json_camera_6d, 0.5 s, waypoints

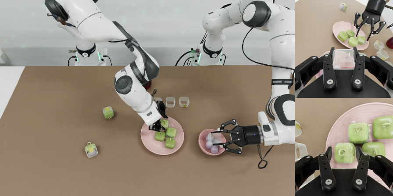R 77 116 954, 47 47 75, -29 88 -37, 54. L 276 166 837, -93 16 34, -8 -97 23, 44. Camera 880, 2 -59 -81
{"right": {"position": [0.077, 0.116, 0.954], "rotation": [0.835, 0.041, -0.549, -0.288, 0.882, -0.372], "gripper": 0.054}, "left": {"position": [0.276, 0.166, 0.837], "rotation": [-0.370, -0.184, -0.911, -0.083, -0.970, 0.230], "gripper": 0.044}}

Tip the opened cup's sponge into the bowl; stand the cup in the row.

{"right": {"position": [0.049, 0.078, 0.919], "rotation": [0.846, 0.175, -0.504, -0.367, 0.877, -0.311], "gripper": 0.054}, "left": {"position": [0.276, 0.163, 0.835], "rotation": [-0.133, 0.714, -0.688, -0.354, -0.682, -0.640], "gripper": 0.020}}
